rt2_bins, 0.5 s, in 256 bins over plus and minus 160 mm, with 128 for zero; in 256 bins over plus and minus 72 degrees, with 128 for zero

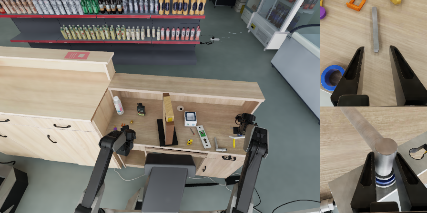R 484 -548 112, 41 -30 -86, -18 -95 25, 20. L 506 259 43, 82 26 -51, 29 -96 -1, 28. Camera -59 5 1013, 65 1 -76, 1 -100 0

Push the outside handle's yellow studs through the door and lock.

0 132 180 155 157 119 112 255 128 128 128 128 128 128 187
